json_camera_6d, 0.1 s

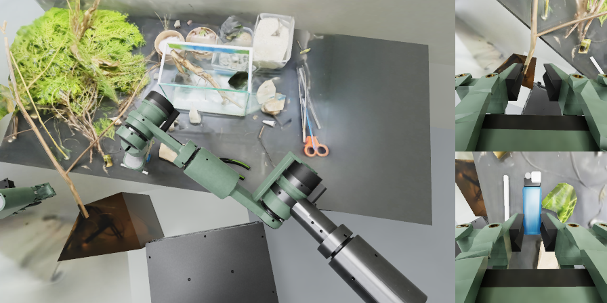R -257 14 792, -25 11 96, 29 -94 19, 21. L -481 118 671, -9 5 99, 87 -49 10, 28. Camera 825, 0 -20 -98
{"right": {"position": [-0.257, 0.014, 0.792], "rotation": [-0.925, -0.323, -0.200, 0.288, -0.939, 0.186], "gripper": 0.021}, "left": {"position": [-0.481, 0.118, 0.671], "rotation": [-0.489, -0.872, -0.003, 0.867, -0.487, 0.104], "gripper": 0.028}}

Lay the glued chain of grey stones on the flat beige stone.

{"right": {"position": [-0.258, 0.017, 0.795], "rotation": [-0.927, -0.319, -0.199, 0.284, -0.941, 0.186], "gripper": 0.000}, "left": {"position": [-0.481, 0.118, 0.671], "rotation": [-0.489, -0.872, -0.003, 0.867, -0.487, 0.104], "gripper": 0.029}}
